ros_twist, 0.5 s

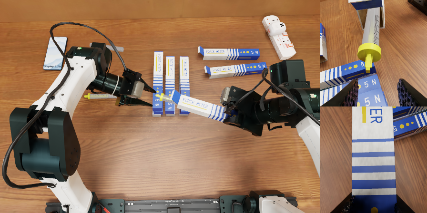R 249 -167 191, 18 49 -86, 94 -34 0, 32. L 321 59 172, -20 -88 -43, -94 29 -15, 39. Camera 68 26 801, 34 0 -94, -3 -100 -1

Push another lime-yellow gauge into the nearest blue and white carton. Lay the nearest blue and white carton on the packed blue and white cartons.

right_twist: {linear: {x: 0.000, y: 0.000, z: 0.000}, angular: {x: 0.00, y: 0.00, z: 0.00}}
right_gripper: {position: 0.030}
left_twist: {linear: {x: -0.002, y: 0.000, z: 0.001}, angular: {x: 0.00, y: 0.00, z: 0.00}}
left_gripper: {position: 0.038}
